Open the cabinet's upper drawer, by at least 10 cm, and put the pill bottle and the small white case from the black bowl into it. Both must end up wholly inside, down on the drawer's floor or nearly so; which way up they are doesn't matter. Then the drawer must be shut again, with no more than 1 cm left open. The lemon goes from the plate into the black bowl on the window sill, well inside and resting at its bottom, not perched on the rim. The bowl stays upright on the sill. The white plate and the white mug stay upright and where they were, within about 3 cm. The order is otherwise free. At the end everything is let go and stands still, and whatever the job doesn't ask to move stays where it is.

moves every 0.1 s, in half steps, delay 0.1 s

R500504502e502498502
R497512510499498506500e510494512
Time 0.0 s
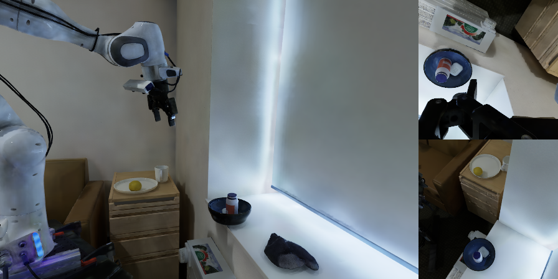C508 R460521479511596527431488571089e349453400

R491526523498494512500e523488526
R484544540499490520500e538482544
R477560559500484528500e555478565
R473574575501480536500e573474583
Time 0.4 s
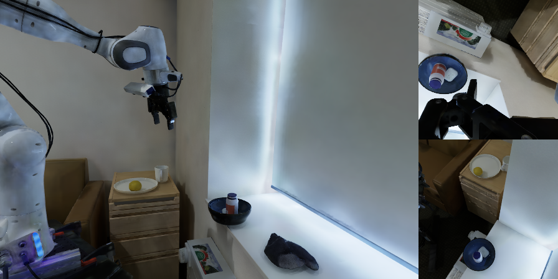C508 R457526482505596527431484570089e352452402

R471586589502478543500e590476602
R469596601503476547500e606480620
R463606614507474551500e620490635
R456616623512474556500e632504647
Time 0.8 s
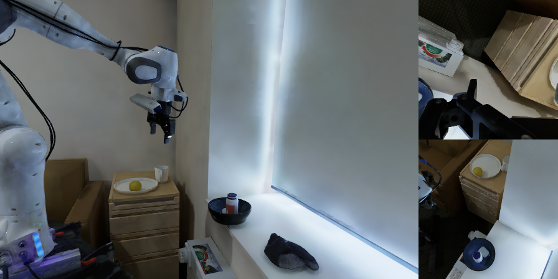C508 R450539494482594529430467563089e362449414

R450624632517474561500e641520654
R448630638523476564500e649540657
R445634642531480565500e655562658
R443636645537484566500e655584656
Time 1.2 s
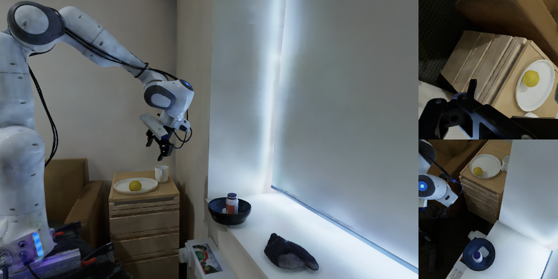C508 R438558513451581532438441551089e380451434

R440638647541490565500e652608651
R442638647545496563500e645630644
R444638646550504560500e636650635
R451638640554512556500e626668621
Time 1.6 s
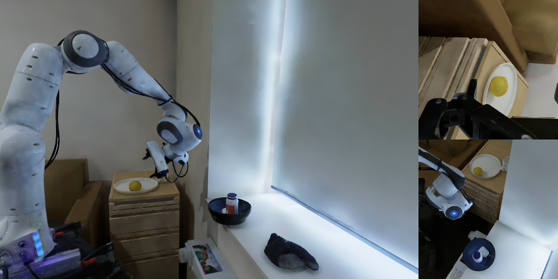C508 R426579533427552544461415535089e399465454

R459638629555520552500e614682607
R469636619556528549500e600692591
R479634604554536542500e586698573
R489632589551542538500e571700557
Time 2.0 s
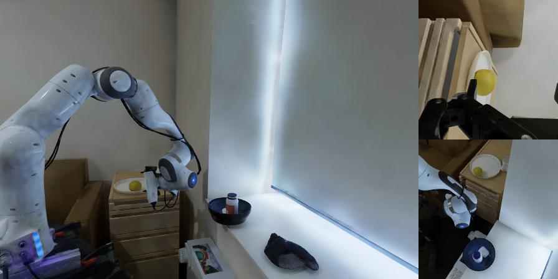C508 R416601551423518562489402515089e414488470

R500628573548548531500e557696539
R508624558545550525500e545690525
R514618542540552520500e532680513
R518608531534550515500e522666503
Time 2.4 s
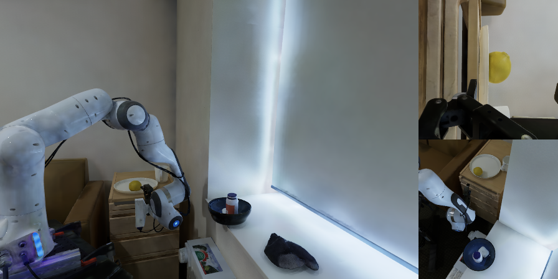C508 R412621560440492579506400495089e422514478

R521598519529548510500e513648496
R523586511523544507500e505628491
R521570507520538505500e502606488
R521550505516530502500e500582488
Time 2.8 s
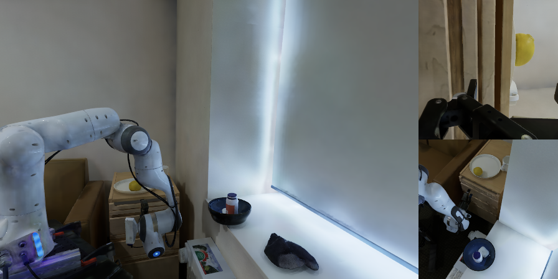C508 R412638561460480590510402483089e423534479

R521530505514522500500e501558490
R521510507510514499500e501534490
R519498509508510499500
R519490509508506499500
